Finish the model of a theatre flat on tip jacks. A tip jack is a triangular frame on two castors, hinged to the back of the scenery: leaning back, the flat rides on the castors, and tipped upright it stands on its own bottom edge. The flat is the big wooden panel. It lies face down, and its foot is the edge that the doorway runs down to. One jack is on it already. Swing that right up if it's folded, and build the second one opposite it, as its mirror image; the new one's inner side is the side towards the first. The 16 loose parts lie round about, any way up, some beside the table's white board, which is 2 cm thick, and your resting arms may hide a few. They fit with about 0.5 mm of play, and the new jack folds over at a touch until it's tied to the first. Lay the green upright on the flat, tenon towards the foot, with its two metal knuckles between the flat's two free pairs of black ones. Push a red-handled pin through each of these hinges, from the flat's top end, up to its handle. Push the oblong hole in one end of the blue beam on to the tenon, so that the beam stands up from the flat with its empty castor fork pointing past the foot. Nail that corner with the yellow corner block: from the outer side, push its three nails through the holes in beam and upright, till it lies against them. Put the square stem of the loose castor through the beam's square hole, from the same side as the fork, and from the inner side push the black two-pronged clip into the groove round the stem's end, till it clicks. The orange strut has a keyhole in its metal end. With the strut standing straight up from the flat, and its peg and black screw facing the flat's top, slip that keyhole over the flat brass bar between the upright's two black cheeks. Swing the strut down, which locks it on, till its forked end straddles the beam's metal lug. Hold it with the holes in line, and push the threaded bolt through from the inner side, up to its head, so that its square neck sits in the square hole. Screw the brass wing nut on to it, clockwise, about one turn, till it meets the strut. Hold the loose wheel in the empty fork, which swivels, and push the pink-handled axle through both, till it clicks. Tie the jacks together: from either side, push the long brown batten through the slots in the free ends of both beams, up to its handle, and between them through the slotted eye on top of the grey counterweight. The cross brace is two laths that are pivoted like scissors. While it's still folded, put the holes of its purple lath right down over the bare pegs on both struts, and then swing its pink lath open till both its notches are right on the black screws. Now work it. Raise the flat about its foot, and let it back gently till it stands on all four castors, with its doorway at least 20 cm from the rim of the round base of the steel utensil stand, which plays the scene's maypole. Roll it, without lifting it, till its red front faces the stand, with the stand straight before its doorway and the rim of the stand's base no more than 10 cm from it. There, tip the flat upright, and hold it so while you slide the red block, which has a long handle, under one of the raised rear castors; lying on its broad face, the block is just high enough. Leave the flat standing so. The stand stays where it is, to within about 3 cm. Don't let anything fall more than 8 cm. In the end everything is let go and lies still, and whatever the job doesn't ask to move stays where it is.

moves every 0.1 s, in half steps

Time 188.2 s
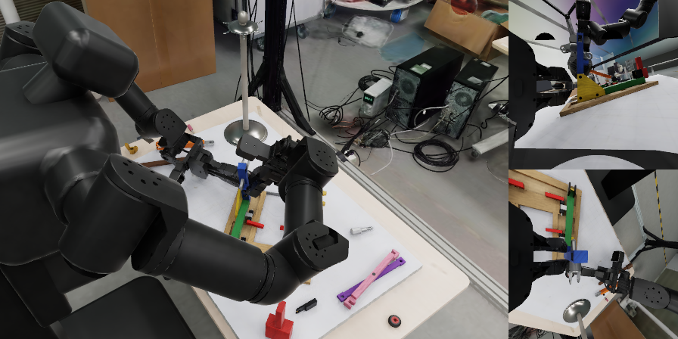C544 R497723461456584532519473595018e514657354 L498728472590506457506596527022e395647504

L499502490
L499504492
L499502492
L497502492
L498502494
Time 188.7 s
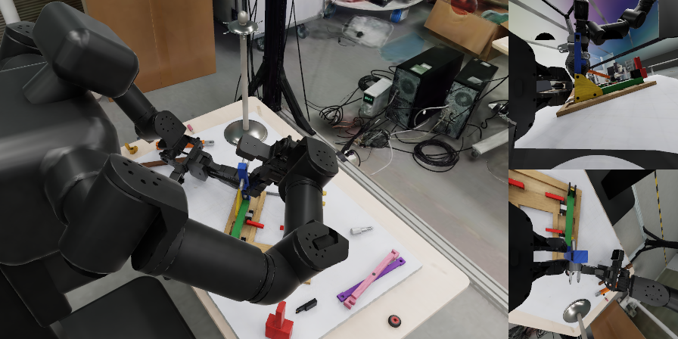C544 R498723461456584532519473595018e514657354 L498728470590506457506596526022e395647503

hold
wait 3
L498502498
L498502496
L498500494
L497500492
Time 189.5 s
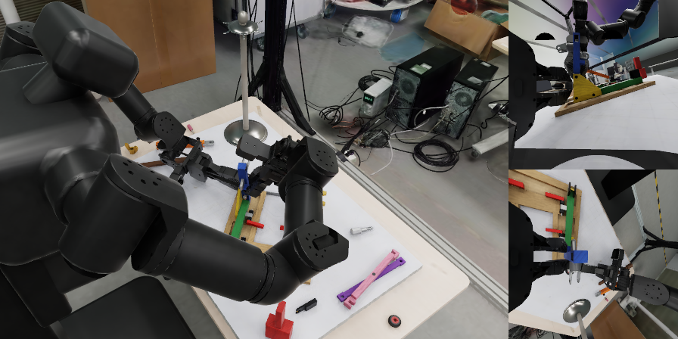C544 R497723461456584532519473595018e514657354 L497728470590506457506596526022e395648503

L497500492
L499502492
L499502492
L499502492
L499502492
